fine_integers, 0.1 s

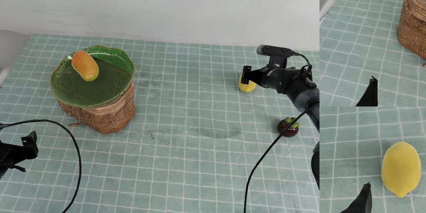R 555 -264 126, 69 4 -72, -2 -100 -7, 94. L 226 377 202, 80 21 -56, 25 -97 -1, 80. Camera -14 3 739, 56 6 -82, 10 -99 0
55501,-26373,12594,-28622,711,-11445,9419,22584,37687,20208,-26477,-3270,-14012,8003

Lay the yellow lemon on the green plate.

55914,-26072,12394,-28687,579,-11431,9520,22182,37546,19234,-26732,-3310,-13910,8116
